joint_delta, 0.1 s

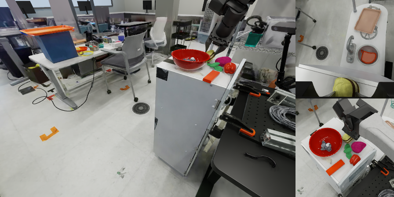R joints -5 131 126 -59 28 69, 528 -89 32, 33 -50 -80, -94 -23 -25, 34. Camera 361 544 226, 52 -58 -63, -75 -67 -1

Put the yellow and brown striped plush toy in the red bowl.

R498500502483496494466
